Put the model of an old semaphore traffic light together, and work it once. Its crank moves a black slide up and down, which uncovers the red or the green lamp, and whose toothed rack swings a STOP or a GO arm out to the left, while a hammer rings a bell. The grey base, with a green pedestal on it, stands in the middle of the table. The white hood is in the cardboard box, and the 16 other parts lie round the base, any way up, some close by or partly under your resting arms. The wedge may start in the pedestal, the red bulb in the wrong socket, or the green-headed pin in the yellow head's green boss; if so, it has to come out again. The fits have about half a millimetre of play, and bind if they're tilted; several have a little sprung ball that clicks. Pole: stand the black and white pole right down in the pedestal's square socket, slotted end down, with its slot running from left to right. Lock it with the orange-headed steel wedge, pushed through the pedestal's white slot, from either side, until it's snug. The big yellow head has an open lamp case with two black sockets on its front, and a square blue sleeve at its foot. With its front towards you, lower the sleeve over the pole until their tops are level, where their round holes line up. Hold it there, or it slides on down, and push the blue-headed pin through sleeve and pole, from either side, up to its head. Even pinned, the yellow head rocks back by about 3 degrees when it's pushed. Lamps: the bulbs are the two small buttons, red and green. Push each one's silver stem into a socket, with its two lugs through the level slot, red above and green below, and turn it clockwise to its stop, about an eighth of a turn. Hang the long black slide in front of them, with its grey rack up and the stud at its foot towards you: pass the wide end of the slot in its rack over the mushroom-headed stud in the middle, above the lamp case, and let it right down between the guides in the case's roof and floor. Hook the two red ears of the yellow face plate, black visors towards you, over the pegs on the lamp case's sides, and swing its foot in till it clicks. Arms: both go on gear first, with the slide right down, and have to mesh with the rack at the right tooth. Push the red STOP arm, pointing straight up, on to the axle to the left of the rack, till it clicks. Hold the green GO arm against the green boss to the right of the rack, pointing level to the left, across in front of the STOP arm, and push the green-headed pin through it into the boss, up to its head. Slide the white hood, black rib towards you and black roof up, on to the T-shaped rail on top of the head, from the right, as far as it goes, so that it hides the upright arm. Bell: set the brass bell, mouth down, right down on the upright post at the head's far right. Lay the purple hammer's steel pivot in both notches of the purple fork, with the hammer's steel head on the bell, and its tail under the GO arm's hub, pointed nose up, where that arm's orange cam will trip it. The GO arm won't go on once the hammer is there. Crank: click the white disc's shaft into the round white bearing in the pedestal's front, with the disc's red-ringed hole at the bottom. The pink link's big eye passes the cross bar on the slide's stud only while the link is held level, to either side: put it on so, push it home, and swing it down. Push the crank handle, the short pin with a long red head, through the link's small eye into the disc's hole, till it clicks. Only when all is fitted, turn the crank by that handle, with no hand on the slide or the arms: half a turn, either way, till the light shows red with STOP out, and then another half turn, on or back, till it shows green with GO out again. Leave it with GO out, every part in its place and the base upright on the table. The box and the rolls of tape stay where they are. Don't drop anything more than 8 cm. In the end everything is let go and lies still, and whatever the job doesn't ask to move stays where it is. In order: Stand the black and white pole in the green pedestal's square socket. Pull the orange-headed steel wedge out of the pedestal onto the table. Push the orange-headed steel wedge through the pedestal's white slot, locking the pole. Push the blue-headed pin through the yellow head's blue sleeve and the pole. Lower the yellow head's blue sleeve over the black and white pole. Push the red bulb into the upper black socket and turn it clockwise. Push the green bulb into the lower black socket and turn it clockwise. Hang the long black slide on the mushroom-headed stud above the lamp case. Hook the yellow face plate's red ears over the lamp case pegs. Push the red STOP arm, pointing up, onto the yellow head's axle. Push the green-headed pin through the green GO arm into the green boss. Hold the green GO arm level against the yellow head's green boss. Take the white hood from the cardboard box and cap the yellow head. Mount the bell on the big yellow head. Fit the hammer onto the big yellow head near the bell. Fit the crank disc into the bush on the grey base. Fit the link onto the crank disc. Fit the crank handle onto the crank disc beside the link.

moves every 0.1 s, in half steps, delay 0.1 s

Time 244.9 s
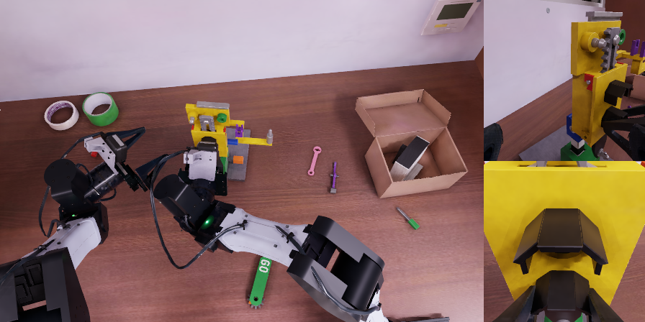C562 R481686357511526596599499489044 L453670353576499565565498424084

R494494496
R494490496
R494490496
R495488492
R493488486
